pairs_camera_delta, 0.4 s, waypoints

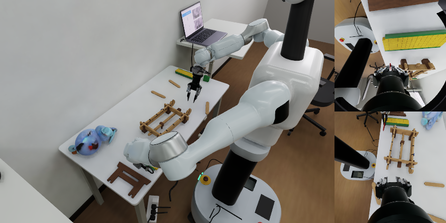R 160 -74 1371, -18 87 45, -86 -36 35, 41. L 0 200 1130, 46 8 89, -78 -45 44, 6. Camera 962, 0 -74 -67

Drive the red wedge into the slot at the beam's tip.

R: position x=+111 y=+0 z=+37 rotation rx=+14.2 ry=-8.4 rz=-16.6 grip=+1 | L: position x=-7 y=-36 z=-15 rotation rx=+11.4 ry=-14.4 rz=-19.0 grip=-6
